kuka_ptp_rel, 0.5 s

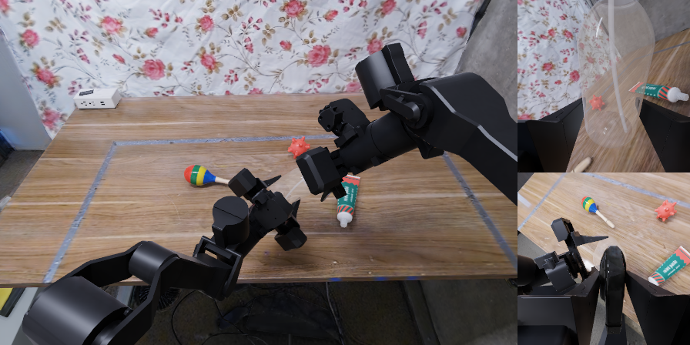R joints 18 97 100 -62 -18 -9, 378 -75 251, 37 43 -82, 55 -81 -18, 27. L joints -29 111 44 64 9 34, 425 -20 146, 78 -62 -6, -54 -63 -55, 56. Camera 15 40 637, 69 0 -73, -2 -100 -2

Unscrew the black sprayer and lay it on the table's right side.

R: PTP_REL {A1 0.38, A2 -0.10, A3 0.18, A4 -0.31, A5 0.26, A6 -53.44}
R: GRIP(20.9)
L: PTP_REL {A1 1.16, A2 3.56, A3 -0.18, A4 7.20, A5 3.06, A6 -0.56}
L: GRIP(48.8)
